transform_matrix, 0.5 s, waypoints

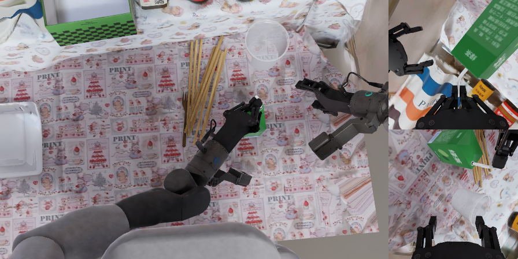R 392 -296 151, 42 49 -76, 51 57 65, 63. L 387 -179 155, 71 -69 -16, 50 64 -58, 4. Camera 85 -10 1309, 21 -2 -98, -10 -99 0
right matrix: -0.752 0.506 0.422 0.392 0.659 0.572 0.488 -0.296 0.005 0.646 -0.764 0.151; gripper: 0.063
left matrix: -0.502 0.499 0.707 0.387 -0.334 0.642 -0.690 -0.179 -0.798 -0.582 -0.156 0.155; gripper: 0.004

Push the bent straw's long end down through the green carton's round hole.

right matrix: -0.752 0.506 0.423 0.392 0.659 0.572 0.488 -0.296 0.005 0.646 -0.764 0.151
left matrix: -0.503 0.494 0.709 0.387 -0.336 0.645 -0.687 -0.178 -0.796 -0.584 -0.158 0.142; gripper: 0.001
